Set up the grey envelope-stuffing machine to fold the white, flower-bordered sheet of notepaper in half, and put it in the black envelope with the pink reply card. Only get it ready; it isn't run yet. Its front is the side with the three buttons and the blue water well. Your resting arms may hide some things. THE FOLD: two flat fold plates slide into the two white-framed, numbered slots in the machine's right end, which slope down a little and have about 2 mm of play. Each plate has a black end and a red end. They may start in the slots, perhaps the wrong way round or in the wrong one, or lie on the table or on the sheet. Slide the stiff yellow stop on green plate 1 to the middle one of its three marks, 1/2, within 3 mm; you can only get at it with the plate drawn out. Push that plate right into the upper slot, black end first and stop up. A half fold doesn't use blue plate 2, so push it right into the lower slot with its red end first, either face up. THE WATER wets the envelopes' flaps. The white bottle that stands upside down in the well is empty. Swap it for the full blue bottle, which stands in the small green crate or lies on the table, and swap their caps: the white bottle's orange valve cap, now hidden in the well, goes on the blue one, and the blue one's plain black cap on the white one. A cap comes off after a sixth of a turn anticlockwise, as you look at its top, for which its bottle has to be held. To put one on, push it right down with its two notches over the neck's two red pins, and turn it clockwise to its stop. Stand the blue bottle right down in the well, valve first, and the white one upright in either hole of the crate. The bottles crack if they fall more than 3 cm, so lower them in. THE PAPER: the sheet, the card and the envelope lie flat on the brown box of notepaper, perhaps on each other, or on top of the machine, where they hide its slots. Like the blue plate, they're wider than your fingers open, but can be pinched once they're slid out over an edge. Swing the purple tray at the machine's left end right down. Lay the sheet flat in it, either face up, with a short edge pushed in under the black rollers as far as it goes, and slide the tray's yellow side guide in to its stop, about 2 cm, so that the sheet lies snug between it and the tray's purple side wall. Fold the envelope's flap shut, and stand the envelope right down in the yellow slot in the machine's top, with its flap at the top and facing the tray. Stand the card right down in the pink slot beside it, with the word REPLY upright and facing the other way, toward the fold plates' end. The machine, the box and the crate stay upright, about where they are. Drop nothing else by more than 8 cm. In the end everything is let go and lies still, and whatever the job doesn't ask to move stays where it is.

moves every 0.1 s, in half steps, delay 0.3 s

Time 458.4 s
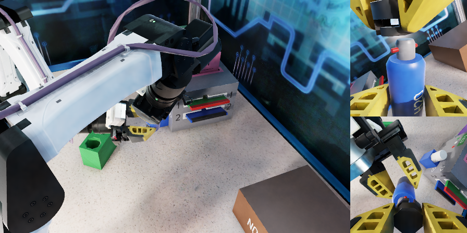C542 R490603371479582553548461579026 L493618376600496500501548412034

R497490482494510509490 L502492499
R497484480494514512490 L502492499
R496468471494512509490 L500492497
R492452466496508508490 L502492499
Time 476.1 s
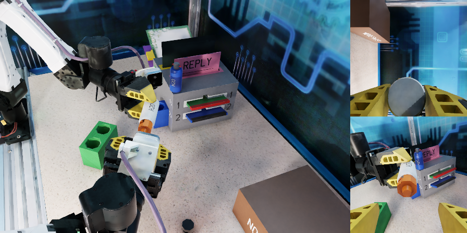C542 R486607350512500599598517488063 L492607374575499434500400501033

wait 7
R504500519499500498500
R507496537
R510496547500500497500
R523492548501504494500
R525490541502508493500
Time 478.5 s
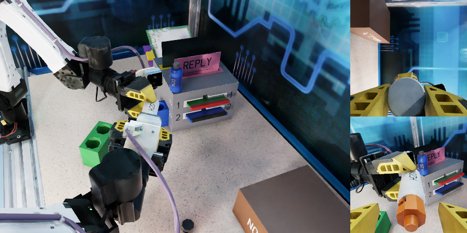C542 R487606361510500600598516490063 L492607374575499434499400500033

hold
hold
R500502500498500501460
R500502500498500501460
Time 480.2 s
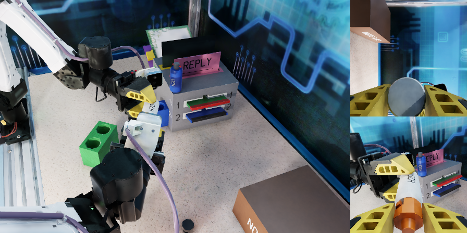C542 R488606361511500599599510489026 L492607374575500434500400500033

R499500498490500415490
R498500494491502420490
R497500490492502424490
R498500487493502433490
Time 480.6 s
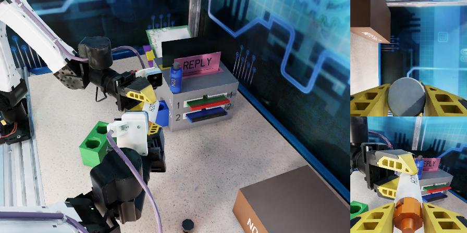C542 R487607361510500599596475490026 L492607374575500434500400500033

R497500482493500440490
R495500484495500452490
R497500482497500462490
R498500484498500470490
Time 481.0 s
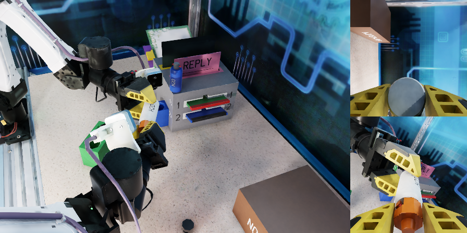C542 R487607361510500599584446491026 L492607374575500434500400500033

R498500484499500471490
R498500484498502474490
R498500484499502476490
R498500484499502476490
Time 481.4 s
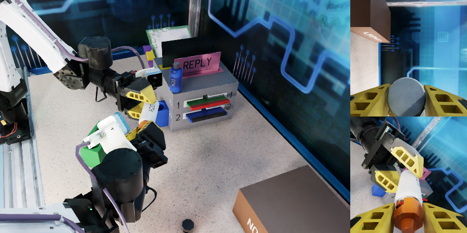C542 R487607360510501600574434493026 L492607374575500434500400500033

R498498484501502474490
R498498484500502473490
R500500483499502468490
R499500478499502476490
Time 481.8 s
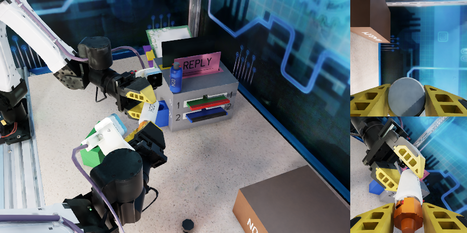C542 R487607360510501600570429494026 L492607374575499434499400500033

R499502476500502483490 L500504500496500505490
R498502467502502489490 L500504500495500506490
R498502460502504493490 L501504502495500506490
R497502445501504492490 L502504506496500505490
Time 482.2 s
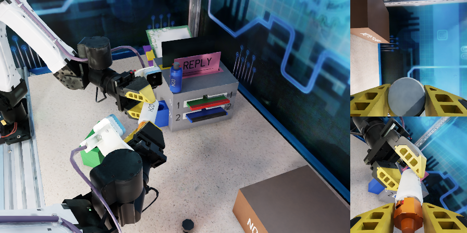C542 R487607359509501600569428495026 L491607373575499434497400498033

R500502433501504487490 L505504511496498505490
R506504444501508487490 L510504520498492504490
R514504458501512487490 L519504533500486503490
R522504472501514487490 L527504547501482502490
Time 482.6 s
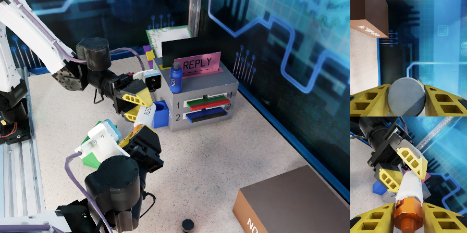C542 R483606355504501600570429497026 L489607369570499429499400500033

R524504475501516487490 L529504550501480502490
R525504474501516487490 L529504550501478502490
R527504475501516487490 L531504552501478502490
R527506475501516487490 L531504552501478502490
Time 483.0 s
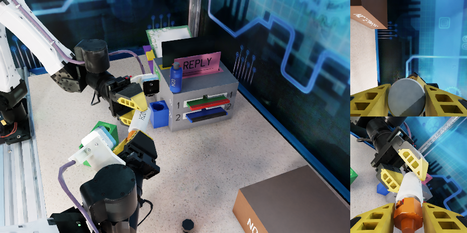C542 R482606353502501600570428499026 L487607367568499426499400501033

R527504475501516487490 L531504552501478502490
R527504475501518487490 L531504552503478500490
R527504475501518487490 L531504552503478500490
R527504475501518487490 L531504552503478500490
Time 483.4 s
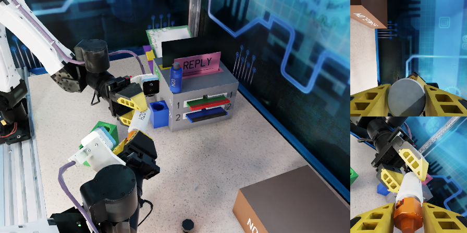C542 R482606352502501600570428499026 L487607367567499426499400501033

R527506475501518487490 L531504552503478500490
R527506475501518487490 L531502552503478500490
R528504487501518487490 L531504552503478500490
R530504500501518487490 L531504552503478500490
R531504512501518487490 L531504552503478500490
R531504522501516487490 L531504552503478500490
R530500528502514486490 L529500546502478499490
R524498529502512486490 L523498535500482497490
R520496517504510495490 L517496523500486497490
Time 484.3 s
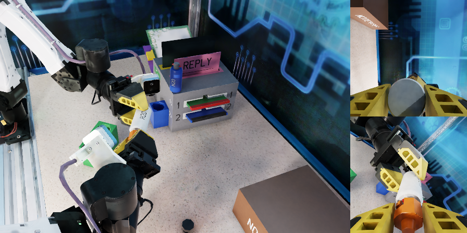C542 R484607355505501600570429497026 L488607369569500427500400500033

R513496508504508505490 L512496513500488497490
R507496500504504505490 L508496504500492497490
R504496499 L504496502
R497498500 L496496491
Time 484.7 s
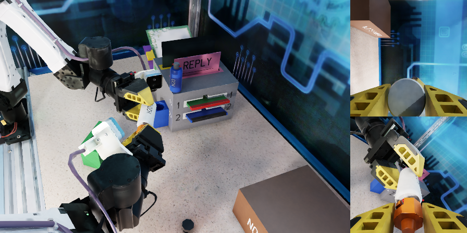C542 R487607358510501599570429493026 L491608373573500432501400500033

R497498500 L483496470502514496490
R495498486 L480496465502518496490
R494498475 L480496470502518496490
R490500465 L483496473502516496490
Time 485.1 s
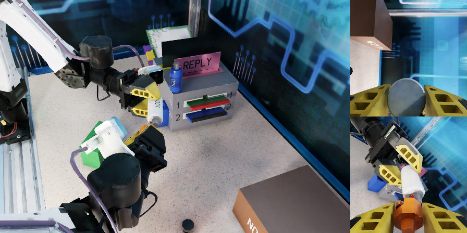C542 R488607358513501599571430492026 L494608378580501440501400501033

R485502459 L485496476500514497490
R479510458500494503490 L488496484500510497490
R479518458496492505490 L493496490500506497490
R480524470496492508490 L498496497
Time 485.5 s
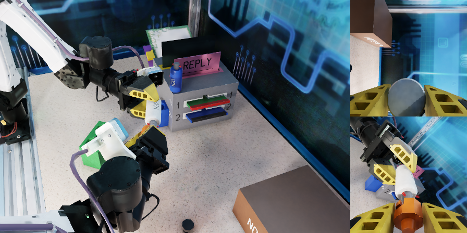C542 R489605354514498599569429489026 L493608376577501437501400501033

R480526483494492509490 L500496500
R480530493494492512490 L501496502
R484528495494494512490 L501496502
R486526495494496509490 L501496502
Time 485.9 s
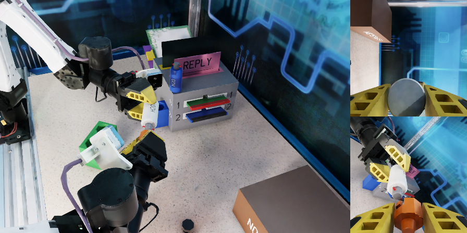C542 R488603350513497599568427489026 L492608374575501434501400501033

R486526495494496509490 L501496502
R489522495496496508490
R493514498496498505490
R498508497
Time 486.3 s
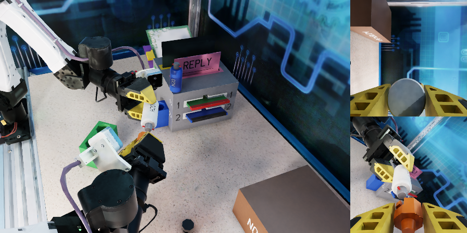C542 R487605350512498599569429491026 L492608374575500434501400501033

hold
hold
hold
hold
